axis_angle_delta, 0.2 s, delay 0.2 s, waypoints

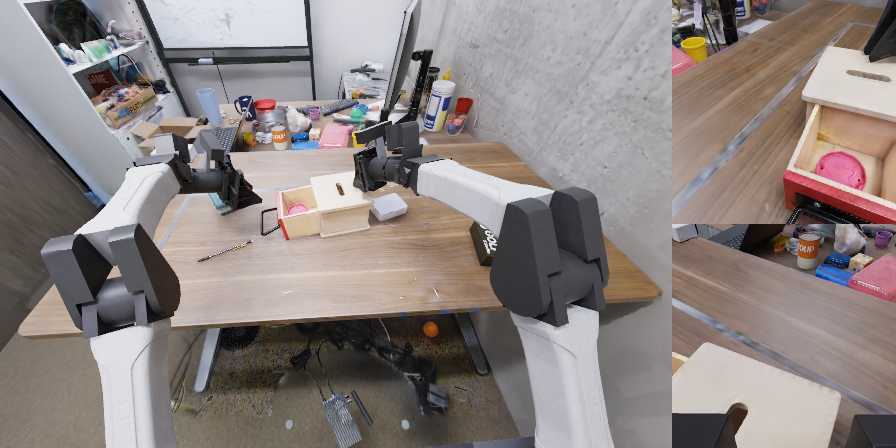R 618 -61 122, 75 48 -45, 54 -84 0, 20. L 604 231 116, 47 -80 -38, -86 -51 -1, 64. Camera 71 42 542, 69 -5 -73, -8 -100 -1

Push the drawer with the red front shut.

right position: -0.2 -0.4 -1.2; rotation: -0.40 0.82 -0.41 2.7; gripper: 2.1
left position: 0.3 -1.4 -4.4; rotation: -0.81 -0.24 -0.53 2.9; gripper: 6.5
